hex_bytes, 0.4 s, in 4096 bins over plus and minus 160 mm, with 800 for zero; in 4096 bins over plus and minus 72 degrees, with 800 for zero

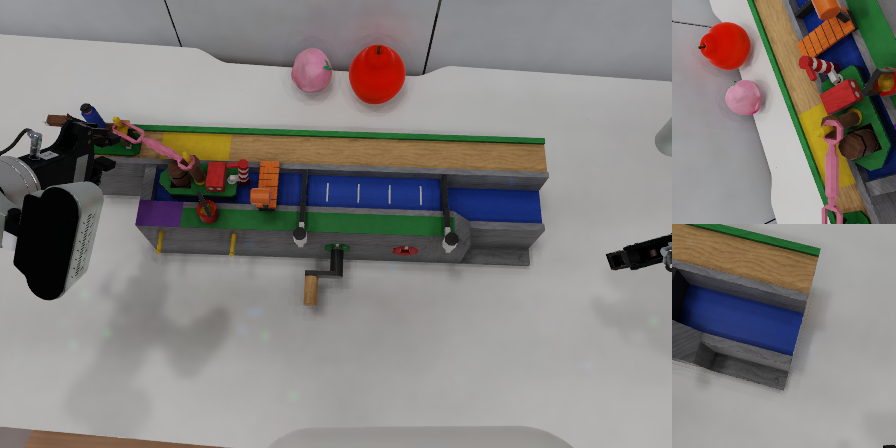R 329 601 209, -6 98 20, 96 0 28, 39. L -255 564 317, 22 71 67, -33 70 -64, 25. Camera 771, 0 93 38, 100 0 0

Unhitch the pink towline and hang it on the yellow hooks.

8008008008008008005AA91780795F8008008009B9
